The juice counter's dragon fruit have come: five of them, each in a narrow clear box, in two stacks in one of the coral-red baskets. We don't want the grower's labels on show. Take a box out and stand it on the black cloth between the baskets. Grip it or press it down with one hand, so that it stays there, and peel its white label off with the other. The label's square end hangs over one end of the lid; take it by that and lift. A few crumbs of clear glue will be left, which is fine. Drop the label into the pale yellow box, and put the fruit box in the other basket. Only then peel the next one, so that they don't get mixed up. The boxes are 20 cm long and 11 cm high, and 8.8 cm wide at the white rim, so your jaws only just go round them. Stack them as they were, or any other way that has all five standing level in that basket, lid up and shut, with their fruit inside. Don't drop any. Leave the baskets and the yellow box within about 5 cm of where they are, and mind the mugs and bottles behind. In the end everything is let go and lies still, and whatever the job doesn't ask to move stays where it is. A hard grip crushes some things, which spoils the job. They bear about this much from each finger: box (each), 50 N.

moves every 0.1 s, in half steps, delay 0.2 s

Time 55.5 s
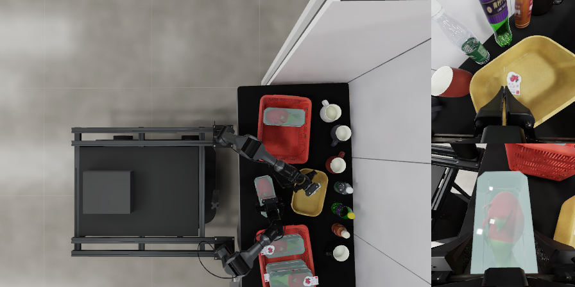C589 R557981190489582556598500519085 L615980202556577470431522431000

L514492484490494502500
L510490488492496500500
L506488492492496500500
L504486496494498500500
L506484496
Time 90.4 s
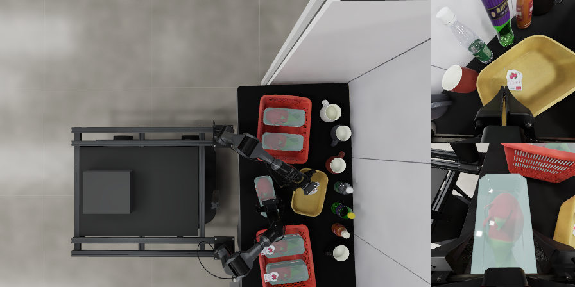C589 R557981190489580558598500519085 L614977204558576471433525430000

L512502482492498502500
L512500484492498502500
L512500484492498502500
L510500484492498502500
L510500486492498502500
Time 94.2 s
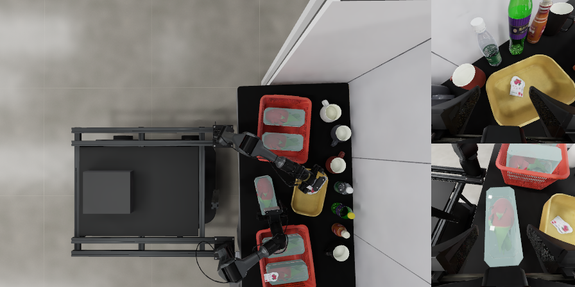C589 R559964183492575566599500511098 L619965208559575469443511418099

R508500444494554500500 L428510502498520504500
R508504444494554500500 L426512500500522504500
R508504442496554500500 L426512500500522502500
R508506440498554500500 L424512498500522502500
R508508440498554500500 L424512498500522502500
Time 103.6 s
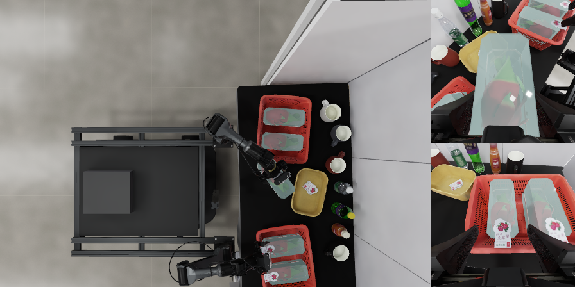C589 R559961122569572508511501401098 L566947217533584457421500439085

L512490582496474498490
L510490580496474498490
L510490580496474498490
L510490580496474498490
L512490580496474498490
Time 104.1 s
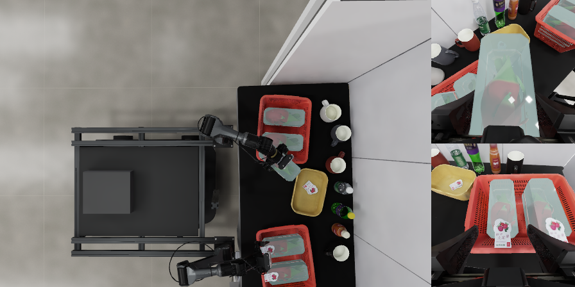C589 R559961122569572508511500401098 L571947235541584465435500424085

L512490580496474498490
L512490578496474498490
L510490578496474498490
L510490576496474496490
L512488576496474496490
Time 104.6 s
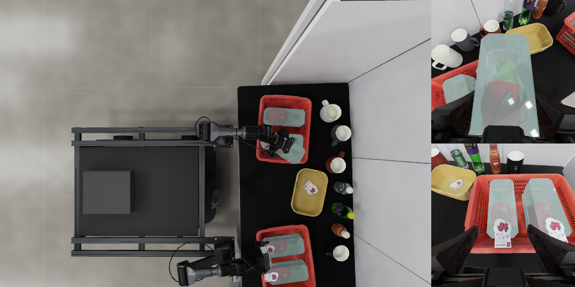C589 R559961122569572508511500401098 L575947254547584474452500412085

L516488576498474496490
L518488576498474496490
L520488578498474496490
L520486578498474496490
L520484572498476496490
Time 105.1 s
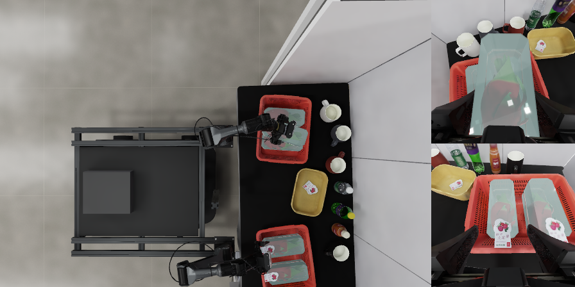C589 R559961122569572508511500401098 L578947271551585484471499404085

L516484548498484494490
L514486540498486494490
L514486538498486494490
L514484534498488494490
L512490528498490492490
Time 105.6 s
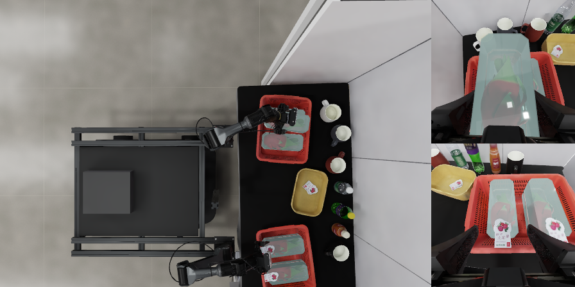C589 R559961122569572508511500401098 L580948284552585491485499401085

L512494522498492492490
L512496518500492492490
L510500514500494494490
L508504512500494494490
L506508510498496496490
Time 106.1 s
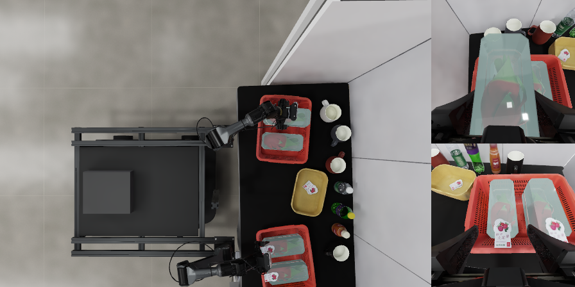C589 R559961122569572508511500401098 L582948289553585494490499400085

L504510506498496496490
L504508504498498494490
L504504502498498494490
L506496500500498494490
L506492500500498494490
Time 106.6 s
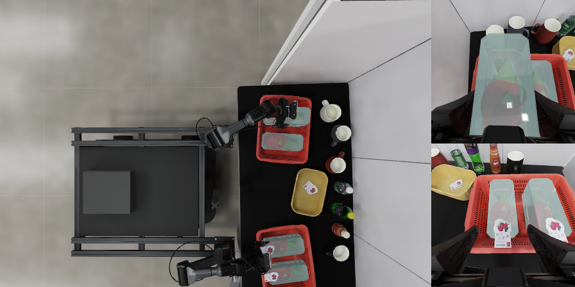C589 R559961122569572508511500401098 L582952291553585495492499400085

L504492500500498494490
L504492500
L504492500
L502492498
L502492498
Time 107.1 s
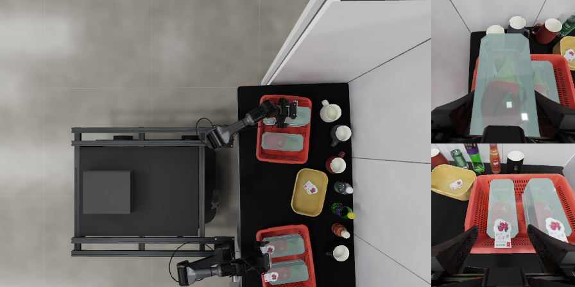C589 R559961122569572508511500401098 L582952291553584495492499400085

L500494498
L500494498
hold
hold
hold
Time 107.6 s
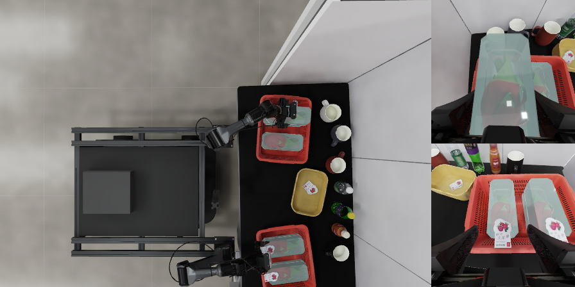C589 R559961122569572508511500401098 L582951291555584495493499400085

hold
L500500500500500500515
L500500500500500500515
L500502500500500500510
L498506500
L498508500
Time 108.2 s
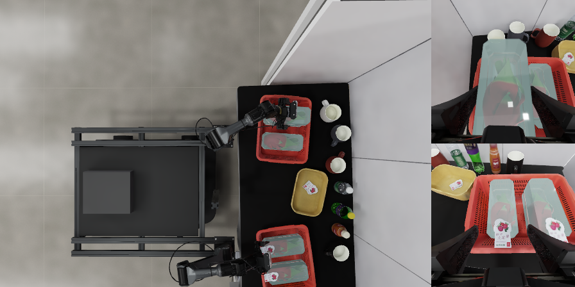C589 R559961122569572508511500401098 L583950291556582496493499400099

L498508500
R514502502498498504500 L486492502498500500500
R528506504498498508500 L476478502498500498500
R546512508498498510500 L462460502496502494500
R558516510498498512500 L454448500496502492500
R560524510498500510500 L452438496502498486500
R560530510498500510500 L454434492508494484500
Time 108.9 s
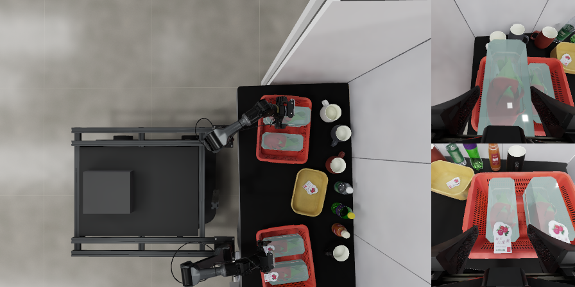C589 R563964123565576508512500401098 L579946292559581495494498400099

R554538508498500508500 L450440492508486484500
R548540506500500506500 L450452492506478484500
R534528504 L462472494502480490500
R528526504500500502500 L466494498496478496500
R524528504 L470506508494476500500
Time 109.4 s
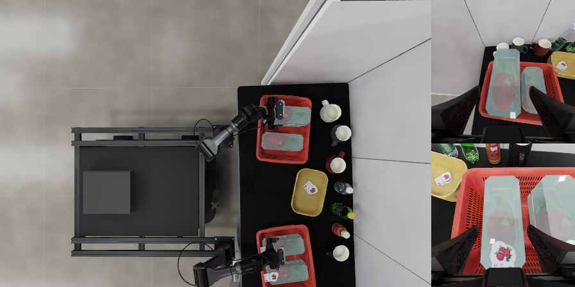C589 R573971124558581507512500401098 L570933291569572504502504400099

R524530504500500504500 L472510510494476500500
R518528502 L476510510496478500500
R514524502 L480510510498482500500
R514522500 L484510512498484500500
R512522500 L486512510498484500500
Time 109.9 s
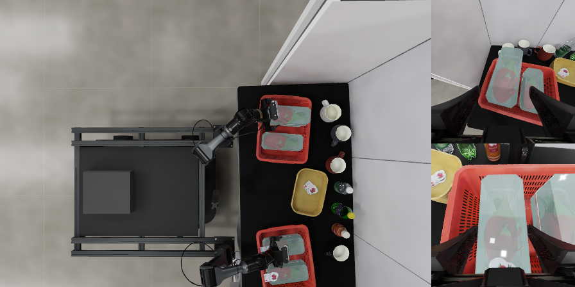C589 R577976125557582507512500401098 L565932291569571512516501401099

R512522500500500504500 L486512510496484500500
R510522502 L486512510496484500500
R508518502 L488510508498488500500
R506510502 L492510506500492500500
R504508500 L496508506
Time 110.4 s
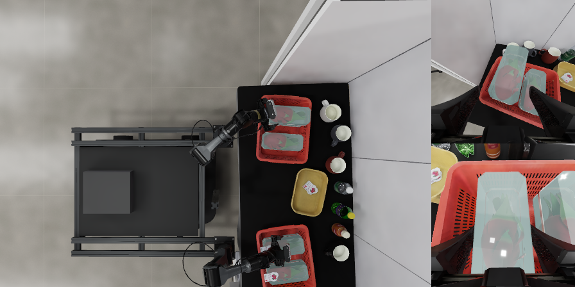C589 R579980125556582507512500401098 L562933292569571517525499403099

R502506500 L496508506
R502506500 L498506504
R502506500 L498508504
R502504500 L498506504
hold
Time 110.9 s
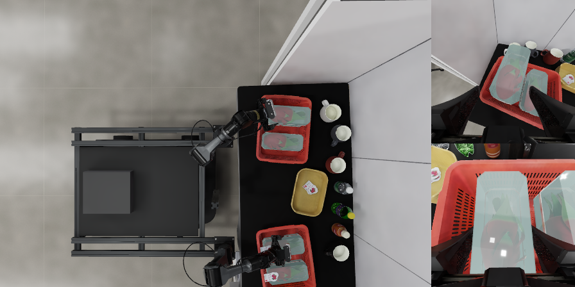C589 R580980125556582507512500401098 L562933293569570519527499404099

hold
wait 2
R500500500500500500492
R500500500500500500492
R500500500500500500485
R500500500500500500485
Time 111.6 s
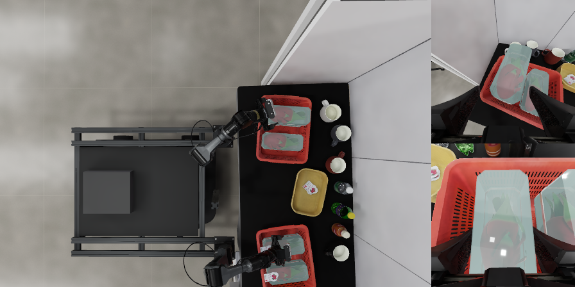C589 R580981125556583507513500401094 L562934293568571519528499404099

R500500500500500500485
R500500500500500500485
R500500500500500500492
R500500500500500500492
R500466500500500500492
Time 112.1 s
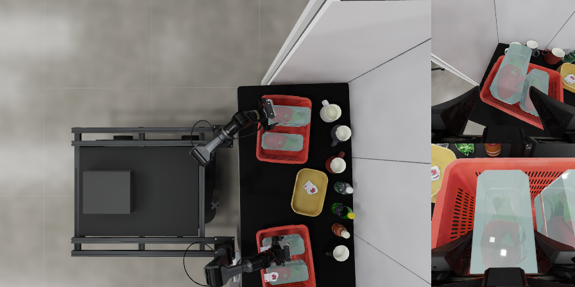C589 R580981125556583507513500401085 L562934293568571519528499404099

R500432500
R500394500
R504362500
R504350500502500494490
R500350500
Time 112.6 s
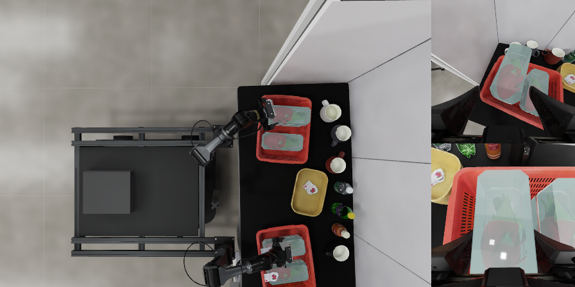C589 R579972125553585506513500401085 L562934293568571519528499404099

R490380518500494496490
R482408534500486496490
R474444556500476496490
R470464572502470496490
R470474580502466494490
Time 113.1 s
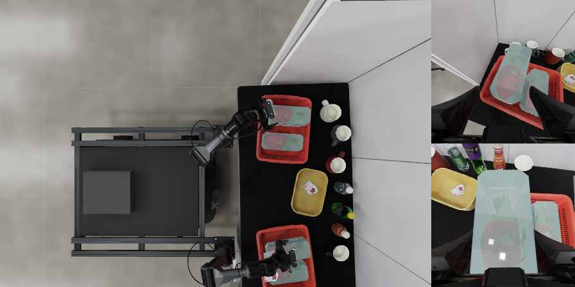C589 R579950129553584509518500402085 L562934293568571519528499404099

R470476584502464494490
R470474584502464492490
R472474584504464492490
R472476586504464494490
R474476586504464494490
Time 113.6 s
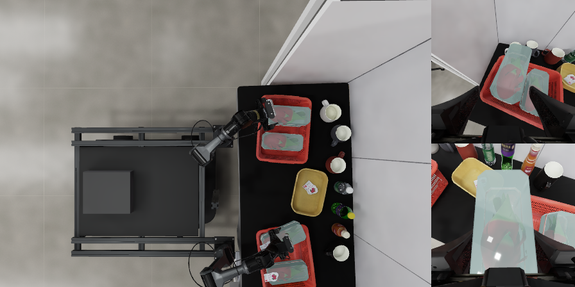C589 R573950146548585522541500409085 L562934293568571519528499404099

R476480588504464494490
R476480588504466494490
R476480588504466494490
R478478590506464494490
R478476590506464494490
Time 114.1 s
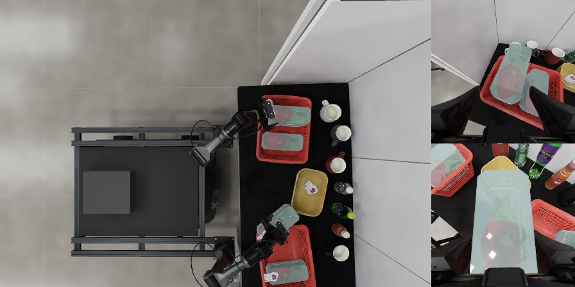C589 R567950163541585533563500423085 L562934293568571519528499404099

R478476592508464494490
R478486588508466494490
R478496586508466494490
R482516578508468494490
R484528572508470494490
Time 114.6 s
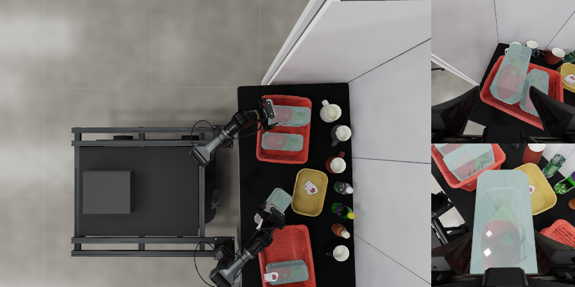C589 R562951181530585542581501441085 L562934293568571519528499404099

R488544558508472494490
R488556546506472494490
R492564532506472494490
R496562524506472496490
R500536516508480496490
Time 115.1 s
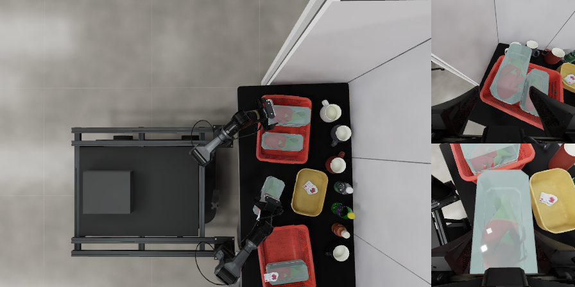C589 R558963192520585548592501460085 L562934293568571519528499404099

R506528510508486496490
R508524506508490494490
R510528504506492494490
R508520504506494496490
R508514504506498496490
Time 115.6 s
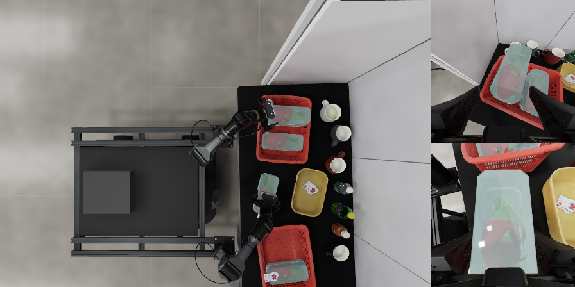C589 R556975194512585552597502474085 L562934293568571519528499404099

R508508504506500496490
R508506504506500496490
R510504504
R510504502
R508504502
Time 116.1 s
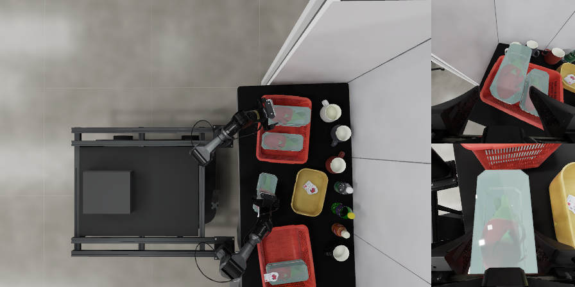C589 R556981194511584553598501478085 L562934293568571519528499404099

R506506500504500500490
R506504500
R504504498
R502504498
R502504496
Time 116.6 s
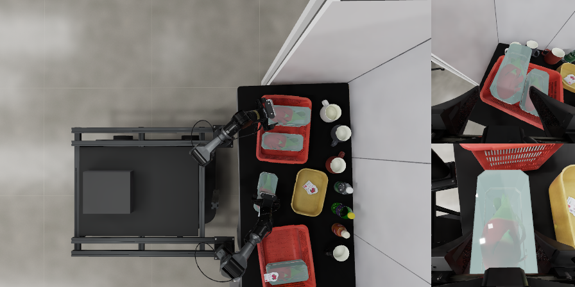C589 R557982195512583555598500479085 L562934293568571519528499404099

R502504496
R502504496
R502504496
R500504496
R500502496
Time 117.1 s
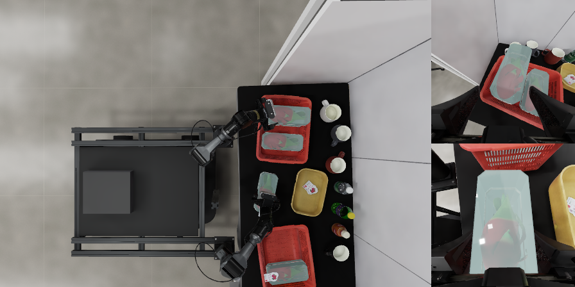C589 R557982195512582555598501479085 L562934293568571519528499404099

R500502498
R500504498
R500502498
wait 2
R500502498498500500515
R500502498498500500515
R498500498500500500510
R498496502
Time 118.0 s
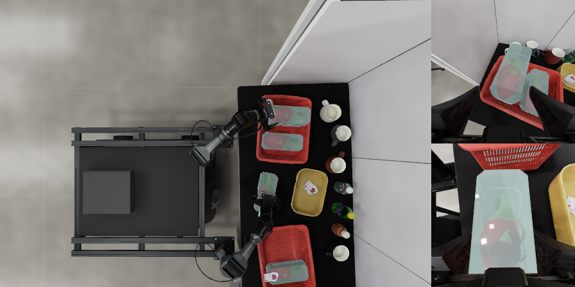C589 R557982195511583555598501478093 L562934293568571519528499404099

R498494502
R498492504
R496478492504500498500 L512498480498512502500
R492462482506500498500 L526496462498524504500
R490442468508500498500 L536494440498536506500
R488432458506500500500 L542492428498544508500
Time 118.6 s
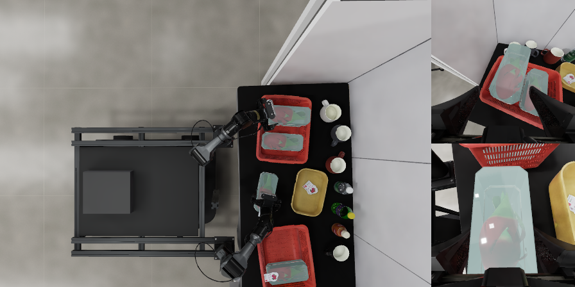C589 R557981193513582556597500477098 L563934291569570516523499403099

R480426462506502498500 L540500422498546510500
R472422468504502496500 L536504420500548512500
R464436462496504488500 L532510418502548512500
R456452456488506482500 L528512418502550512500
R450476452480502474500 L522518418504550512500
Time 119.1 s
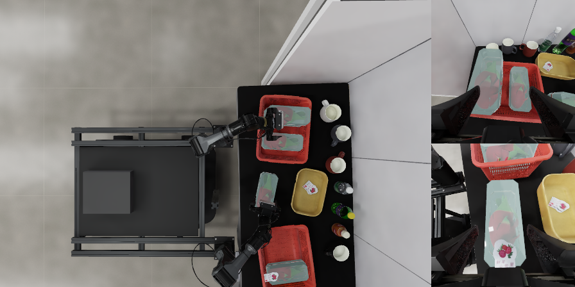C589 R554968186516579559597499475098 L570933276568573495495499400099

R450496448474496472500 L520522416506550512500
R460504448474492468500 L516528414506550512500
R470504448474490466500 L512532418506550514500
R478500452478490464500 L506532420506550510500
R486498454480490462500 L502534420506552510500
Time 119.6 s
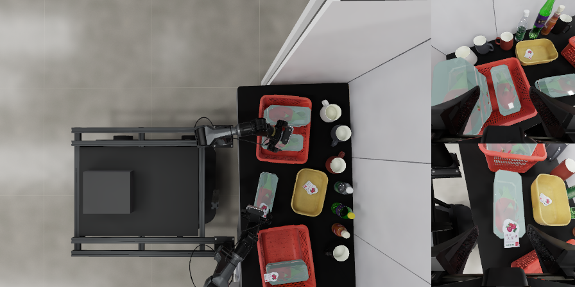C589 R546963177531582548595477479098 L575939259556579476461499408099

R494494458484488460500 L496536416502552508500
R498492462484488460500 L492538414500552508500
R502492466486486458500 L484540414498552506500
R504490468488486458500 L482542414496552506500
R504492472488486458500 L478542416494552502500
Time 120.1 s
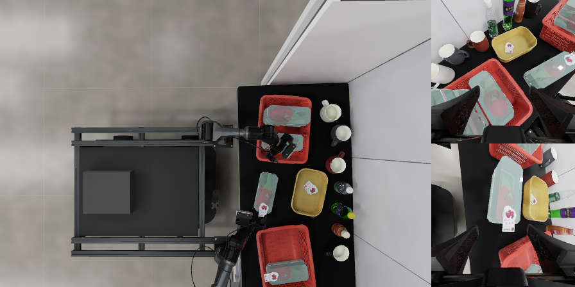C589 R543963169548577541586450492098 L575945243541582461431500427099

R506492476490486460500 L476540418492552502500
R506496478488484460500 L472540420490550500500
R506498480488484462500 L470540422490548498500
R504498486492488472500 L480528446492534500500
R504500486492490476500 L480526454490530498500
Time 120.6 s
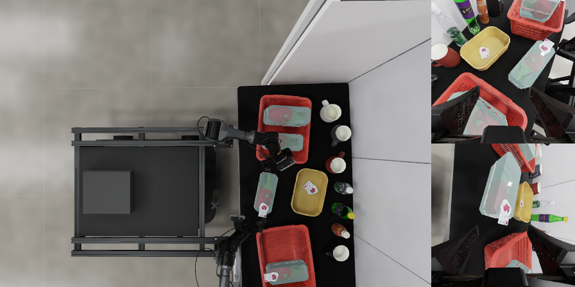C589 R543963164563565542569428508098 L570953227524581446410497456099

R502504486490492480500 L480526456490528498500
R502506486490492480500 L478528456490528498500
R504504488492494484500 L482522464492522500500
R504504488492496486500 L484518470492518500500
R504504490494496488500 L486516474494516500500
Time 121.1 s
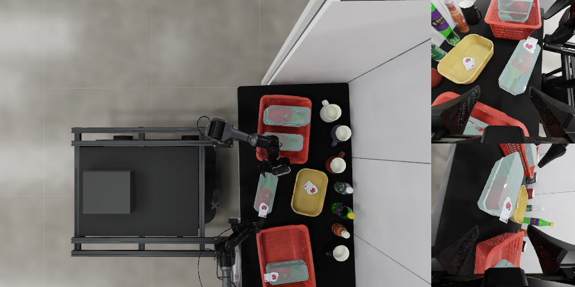C589 R543965162568559544557420519098 L566959219514577438403498476099

R504504490494496490500 L488516478494514500500
R504502492494498490500 L488516480494512502500
R502502492494498490500 L488516482494512502500
R502502492494498490500 L488516480494512502500
R504502490496498492500 L488514480494512502500
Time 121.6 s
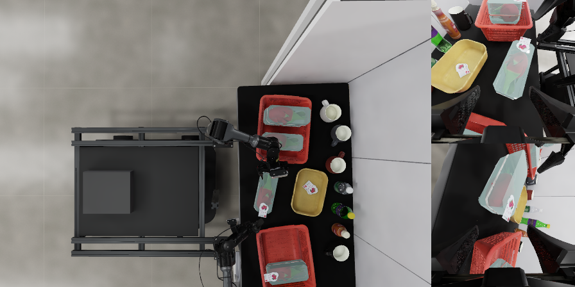C589 R542967160570557544551418526098 L563961215509574434401499485099

R504498492498500494500 L490510484496508502500
R504496494 L494506490
R504494496 L496506492
R504496496 L496504494
R504496498 L496504494
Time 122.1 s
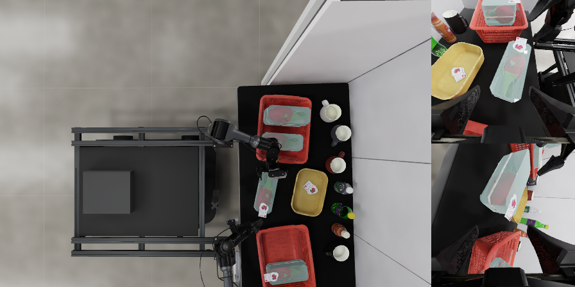C589 R542968159571556543549417528098 L562963213507573432401500489099

R504494498 L494504494
R504496498 L494504494
R502496498 L496502496
hold
hold
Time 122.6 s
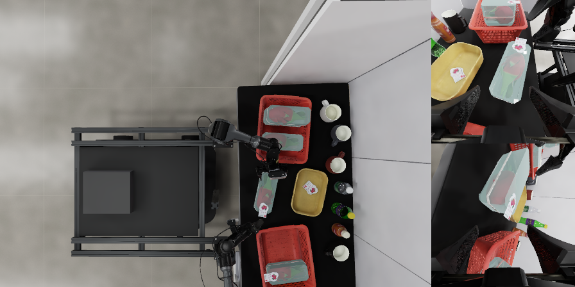C589 R543967159572555543547417528098 L562963213506573432401499490099

hold
hold
R504502506500500500492 L506496488504510496500
R508504512500500500492 L512490476510522490500
R514506520500498500485 L508500458514534490500
R516508526502496502485 L498512448518542492500
